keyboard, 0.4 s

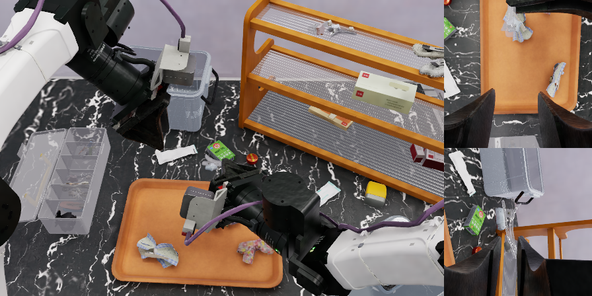R 7 570 447, -65 14 75, 21 -91 35, 15. L -96 500 458, 67 74 -7, -4 -6 -100, 39. Camera 734, 0 76 65, 100 0 0

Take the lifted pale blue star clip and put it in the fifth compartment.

R> a11 f16 s1 i1 q1 l3 x3 L> r1
